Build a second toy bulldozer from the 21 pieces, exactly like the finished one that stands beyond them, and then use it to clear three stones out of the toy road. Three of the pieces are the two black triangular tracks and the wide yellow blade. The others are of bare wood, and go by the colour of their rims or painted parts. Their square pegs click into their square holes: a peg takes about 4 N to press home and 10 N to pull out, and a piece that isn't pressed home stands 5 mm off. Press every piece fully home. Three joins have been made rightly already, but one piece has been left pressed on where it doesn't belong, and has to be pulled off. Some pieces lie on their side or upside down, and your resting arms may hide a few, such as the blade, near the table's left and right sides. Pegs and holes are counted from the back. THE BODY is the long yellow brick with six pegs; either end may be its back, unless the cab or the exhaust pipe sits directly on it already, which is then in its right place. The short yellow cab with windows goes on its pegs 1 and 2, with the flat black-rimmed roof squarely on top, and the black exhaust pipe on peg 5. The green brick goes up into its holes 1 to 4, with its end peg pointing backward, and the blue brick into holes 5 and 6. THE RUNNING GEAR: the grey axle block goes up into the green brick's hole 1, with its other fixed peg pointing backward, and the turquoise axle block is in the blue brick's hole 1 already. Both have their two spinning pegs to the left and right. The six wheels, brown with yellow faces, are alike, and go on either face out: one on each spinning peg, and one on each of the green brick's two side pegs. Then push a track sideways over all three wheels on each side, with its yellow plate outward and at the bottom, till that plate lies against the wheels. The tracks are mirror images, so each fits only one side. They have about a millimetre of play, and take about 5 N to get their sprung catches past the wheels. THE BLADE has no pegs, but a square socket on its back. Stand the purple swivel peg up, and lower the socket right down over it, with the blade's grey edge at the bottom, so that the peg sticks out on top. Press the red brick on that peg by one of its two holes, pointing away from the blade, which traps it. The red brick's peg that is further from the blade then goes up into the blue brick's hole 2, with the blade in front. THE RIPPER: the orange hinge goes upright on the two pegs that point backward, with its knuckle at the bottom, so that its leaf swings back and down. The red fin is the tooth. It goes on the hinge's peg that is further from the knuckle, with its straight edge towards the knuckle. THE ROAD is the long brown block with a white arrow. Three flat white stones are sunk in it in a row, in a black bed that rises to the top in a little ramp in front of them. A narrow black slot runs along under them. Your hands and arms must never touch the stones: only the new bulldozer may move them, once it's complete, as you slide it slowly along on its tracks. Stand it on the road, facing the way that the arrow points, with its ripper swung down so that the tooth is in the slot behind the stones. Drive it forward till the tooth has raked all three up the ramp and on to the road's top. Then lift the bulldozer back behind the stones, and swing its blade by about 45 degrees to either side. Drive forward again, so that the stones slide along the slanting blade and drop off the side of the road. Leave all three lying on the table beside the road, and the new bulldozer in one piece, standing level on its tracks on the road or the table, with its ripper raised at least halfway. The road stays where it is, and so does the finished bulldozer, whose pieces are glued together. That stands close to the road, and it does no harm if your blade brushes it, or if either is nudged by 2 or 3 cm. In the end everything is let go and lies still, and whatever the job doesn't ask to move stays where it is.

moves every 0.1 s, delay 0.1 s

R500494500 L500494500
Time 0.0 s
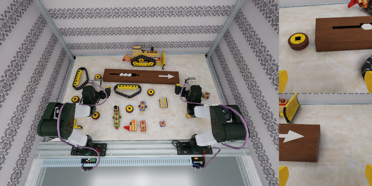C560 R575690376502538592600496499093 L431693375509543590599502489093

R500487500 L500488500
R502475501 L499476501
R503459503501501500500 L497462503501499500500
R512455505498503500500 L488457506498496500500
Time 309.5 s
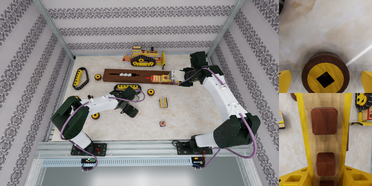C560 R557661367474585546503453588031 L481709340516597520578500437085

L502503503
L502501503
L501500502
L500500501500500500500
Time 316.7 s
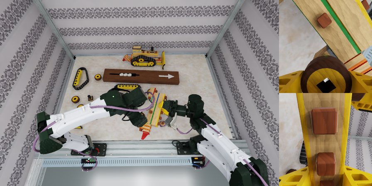C560 R527669326408525529475403507031 L501666310539592504555480419051

L506488497503499493490
L506487497503499493490
L504487497503500494490
L504487497503500494490
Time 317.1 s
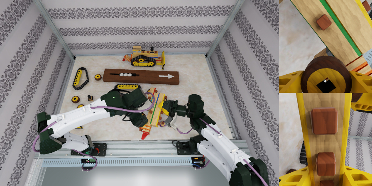C560 R527669326408525529475403507031 L502666310540592504555480419051

L504487496502500494490
L503487496502500494490
L503487496502500495490
L503487496503500495490
L503487496503500495490
L503487496502500495490
L503487496502500495490
L503487497502500495490
L503487497502500495490
L503487497502500495490
L503487497503500495490
L503487497503500495490
L503487497503500495490
L503487497502500495490
L503487497502500495490
L503488497502500495490
L503489498502500495490
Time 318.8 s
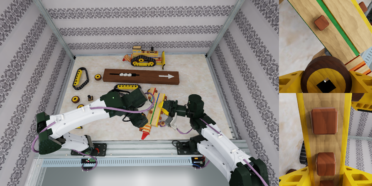C560 R527669326408525529475403507031 L502666309541591505554480419051

L503489498502500496490
L503490498502499496490
L502491498501499496490
L502491498501500496490
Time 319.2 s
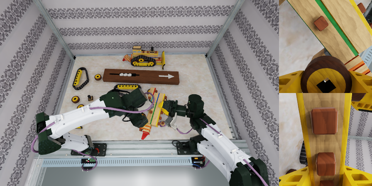C560 R527669326408525529475403507031 L502665309541591505554480419051

L502491498502500496490
L502491498502500496490
L502491498502500496490
L502491498501500496490
L502492498501500497490
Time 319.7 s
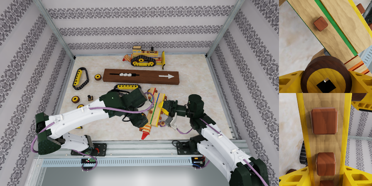C560 R527669326408525529475403507031 L502665309542591505554480419051

L502492498501500497490
L502492499502500497490
L502492499502500497490
L502492498502500497490
L502492498501500497490
L502492498501500496490
L502492498501500496490
L502492498501500497490
L502492499502500497490
L502492498502500497490
L502492498502500497490
L502492498501500497490
L502492498501500497490
L502492498501500497490
L502492498501500497490
L502492498501500497490
L502492498501500497490
L502492499502500497490
L502492499502499497490
L502492499501500497490
L502492498501500497490
L502492499501500497490
L502493499501500497490
L502493499501500497490
L502493499502500497490
L502493499502499497490
L502493499502500497490
L502493499501500497490
L501494499501500497490
L501494499
L501494500
L501494500
L501494500
L501494500
L501494500
L501494500
L501495500
L502497500
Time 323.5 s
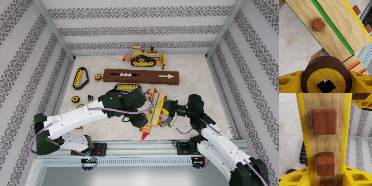C560 R527669326408525529475403507031 L502663309544590506554479418051

hold
hold
hold
L501503501501499500490
L501505502
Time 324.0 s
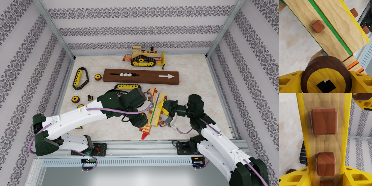C560 R527669326408525529475403507031 L503663309545589506554479418051

L501508503502498500490
L500508504
L500505503
L501501502
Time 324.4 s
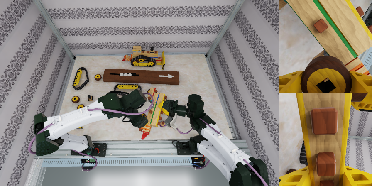C560 R527669326408525529475403507031 L502666310544590508555480419051

L501499502
hold
hold
hold
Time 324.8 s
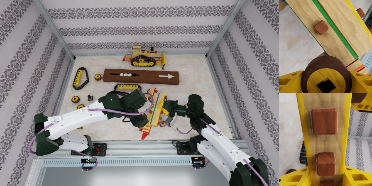C560 R527669326408525529475403507031 L503666310544589508555480419051

L499500501501499500490
L498500502
L498500501
hold
hold
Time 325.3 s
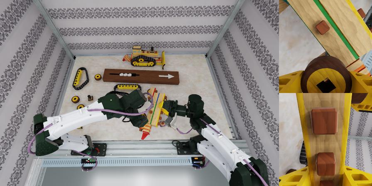C560 R527669326408525529475403507031 L503665310544589509555481419051

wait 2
L500502501
L500503501501500500490
L501504501
L501504500
L502503500
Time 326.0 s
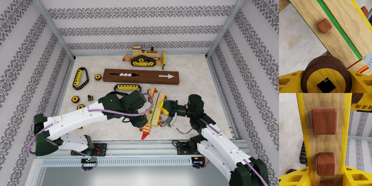C560 R527669326408525529475403507031 L502667310544589510556481419051

L502504500
L501504499
L501504499
L500503499
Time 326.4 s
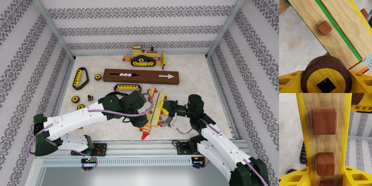C560 R527670326408526529475403507031 L503667311545589511555481419051

L500503499
L500503499
L500503499
L500503499
L500503499
L500503499
L500503499
L500503499
L500503499
L500503499
L500503499
L500503499
L500503499
L500502499
L500502500
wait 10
R499498500
R499498500
R499498500 L499500499
R500498500 L499500498499500500490
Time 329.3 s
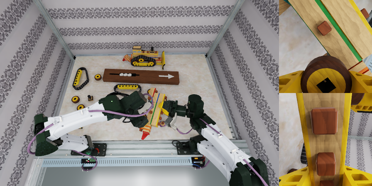C560 R527670326408526529475404507031 L503667311545589511555482419051

R500498500 L499500498
R500498500 L499500498498500500490
R499498500 L499500498
R499498500 L499500497
R499498500 L499500497
R500498500 L499500498
R500498500 L499500498
R500498500 L499500497
R499498500 L499500497
R499498500 L499500498
R500498500 L499500498
R500498500 L499500497
R500498500 L499500498
R499498500 L499500498
R499498500 L499500497
R499498500 L499500497
R500498500 L499500498
R500498500 L499500498
R500498500 L499500497
R499498500 L499500498
R499498500 L499500498
R499498500 L499500497
R500498500 L499500497
R500498500 L499500498
R500498500 L499500498
R499498500 L499500497
R499498500 L499500497
R499498500 L499500498
R500498500 L499500498
R500498500 L499500496
R500498500 L498499495497501499490
R499498500 L498499495497501499490
R499498500 L498499494496501499490
R499498500 L498499494496501499490
R500498500 L498499494496501499490
R500498500 L498499494497501499490
R500498500 L498499494497501499490
R499498500 L498499494497501499490
R499498500 L497499495497501499490
R500498500 L497499495
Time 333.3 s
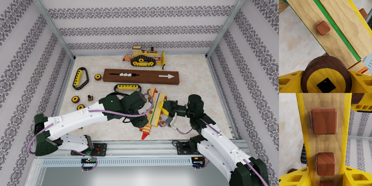C560 R527670326408526529475404507031 L503667310545589510555481419051

R500498500 L497499495
R500498500 L497499494
R499498500 L497499495
R499498500 L497499495
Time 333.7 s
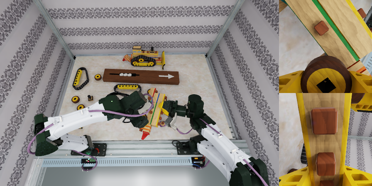C560 R527670326408526529475404507031 L503667310546589509555480419051

R499498500 L497499496
R500498500 L497499496
R500498501 L496499496
R500498501 L496499496
R499498500 L495498496
R499498500 L495498496
R499498500 L495498496
R500498500 L495498496
R500498500 L495498496
R500498500 L495498497
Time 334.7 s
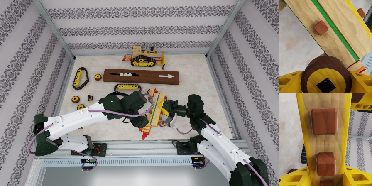C560 R527670326408526529475403507031 L503667310546588508554479419051

R499498500 L495499497
L495500498
L496500499
L496500499
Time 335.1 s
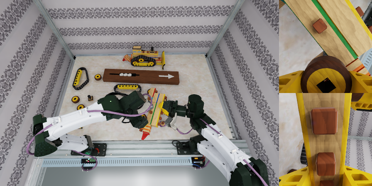C560 R527670326408526529475403507031 L503667309547588507554478419051

L496500500
L496500500
L497500500
L496500500
L496500500
L496500500
L497500500
L497500500
L497500500
L497500500
L497500500
L497500500
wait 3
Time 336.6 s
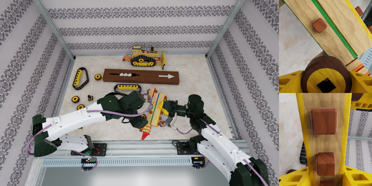C560 R526669326408525528475403507031 L503666309547588507554478419051

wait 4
L498501503
L498501506500499502490
L498501507
L500500507
L503499506
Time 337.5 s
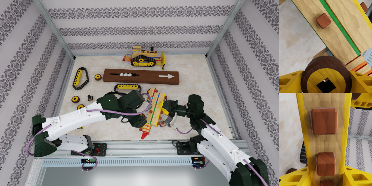C560 R527670327408526530475403507031 L501667310545589507555479419051

L505499505
L505499505
L506498505
L506499505
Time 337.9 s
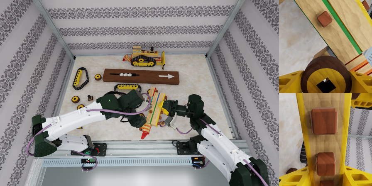C560 R527669327408526530475403507031 L501667310545589507554479419051

L506498505
L506498505
L506499505
L506498505
L506498505
L506498505
L506499505
L506499505
L506499505
L506499505
L506499505
L505499504
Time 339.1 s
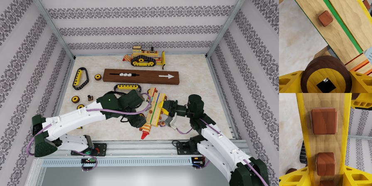C560 R527669327408526530475403507031 L500667310544589506555479419051

L505499504
L505499504
L505499504
L505499504
L505499503
L504498503
L504498503
L504498503
L504498504
L504498503
L502499502501500499490
L500500500500500500490
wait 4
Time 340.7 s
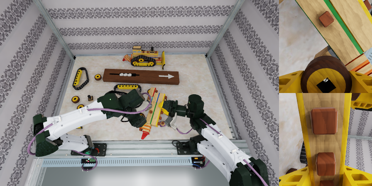C560 R527670326408526529475403507031 L501667310544590506555479419051

L498493501
L496486501
L495473502501500499490
R502501504 L495461501502500498490
R503504506500504498490 L494447499505500495490
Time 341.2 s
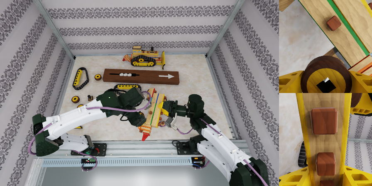C560 R526668325406523526477403506031 L500662311543590506555479420051

R503506506500504498490 L491439496508500493490
R503507505500505498490 L485446494510499492490
R503507505500504498490 L480451492511499491490
R504508505499504497490 L480467492510499492490
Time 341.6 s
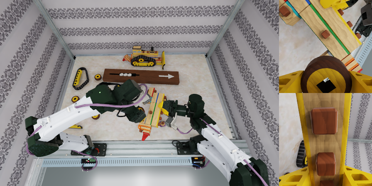C560 R526667325406523526478403506031 L499649311548587511555480419051

R504509505499505497490 L487479493508499493490
R504509505499505497490 L493491495507500494490
R504509505499505497490 L495500496505500495490
R504509505499505497490 L498499497505500495490
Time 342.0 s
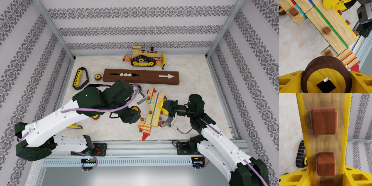C560 R526667325406522526478403506031 L494645309550585515555482419051

R504509505499505497490 L502490499506500493490
R504509505500505497490 L505485501506500492490
R504509505500505497490 L505485500506500492490
R504509505500505497490 L505485500506500492490
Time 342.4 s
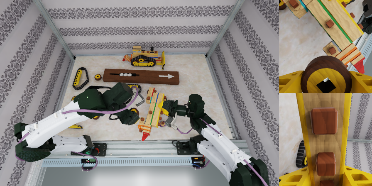C560 R526667325406522526478403506031 L493648309548586515556483419051

R504509505500505497490 L505485500506500492490
R504509505500505497490 L505485500505500492490
R504509505500504497490 L505485500505500492490
R504509504499504497490 L505485500505500492490
R503508503499503497490 L505485500505500492490
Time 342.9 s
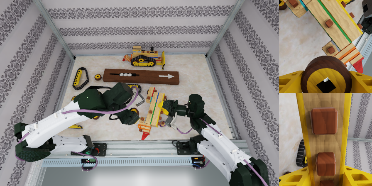C560 R526667326407523527478403506031 L493648309548586515556483419051

R503508502499503497490 L505485500505500492490
R503508502499502498490 L505485500505500492490
R502508501499502498490 L504487499505500493490
R502508501 L503492500503500495490
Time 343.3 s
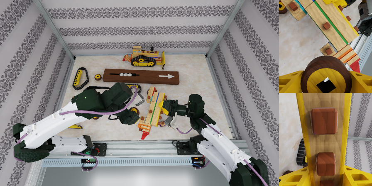C560 R526667326407523528478403506031 L494645309553583518554483418051

R502508501 L502498501
R502508501 L502502501
R502508501 L501502501
R502508501 L501502501
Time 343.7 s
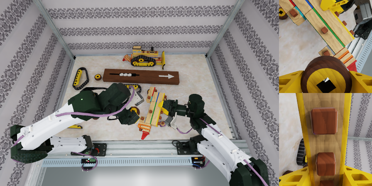C560 R526667326407523528478403506031 L494643309554582519554483417051

R502507501 L501502501
R502507500 L501502501
R501507499 L501502501
R501507499 L501502501
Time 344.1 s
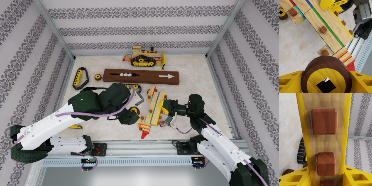C560 R526668327407524529477403506031 L494643309554582519554483417051

R501507499 L501502501
R501506499 L501502501
R501506499
R501506498 L500505498497500503490
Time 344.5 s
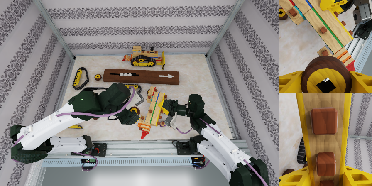C560 R526668327407524529477403506031 L494644309555582519554483417051

R501506499 L499508496494501506490
R501506499 L499514493490501510490
R501506498 L498518491487501513490
R501506498 L496513490488501511490
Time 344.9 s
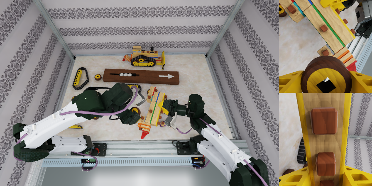C560 R526668327407524529477403506031 L495646309551585517555483418051

R501506499 L496510490491502507490
R501506499 L496507490493502504490
R501506499 L497508491494501502490
R501506499 L498511491495501503490
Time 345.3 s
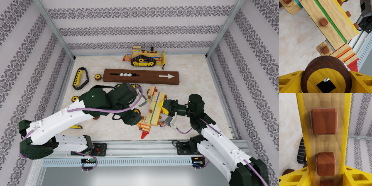C560 R526668327407524529477403506031 L495649309546588512556482419051

R501506499 L498513492495501503490
R501506499 L501512493496501501490
R501505499 L502508494497501500490
R501505499 L502505494497502500490
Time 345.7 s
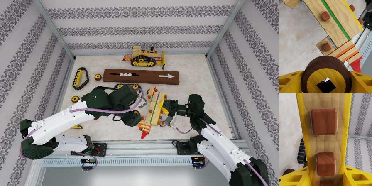C560 R526668327407524529477403506031 L494653308544589511557482420051

R501504499 L502500494497502499490
R501504499 L502500494497502499490
R501504499 L501500494497502499490
R501504499 L501500494497502500490
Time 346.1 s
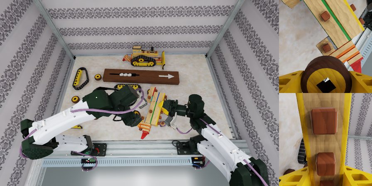C560 R526668327407524529477403506031 L495654308544589511557482420051

R501504499 L501500494497502500490
R501504499 L500500493497502500490
R501503499 L500500493497502500490
R501502500 L500500494497502500490
L500500493497502500490
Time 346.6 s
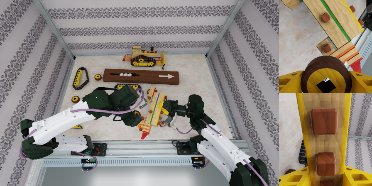C560 R526669326408525529476403506031 L495654308544589511557482420051

L500500493497502500490
L500500493497502500490
L500500494497502500490
L500500494497502500490
L500500494
L500500494
L500500495
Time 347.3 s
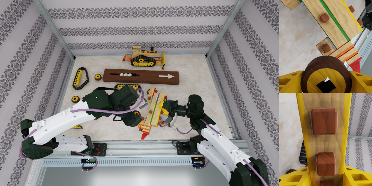C560 R526669326408525529476403507031 L495654308544589510556481420051

L500500495
L500500495
L500500495
L500500495
L500500495
L499501496
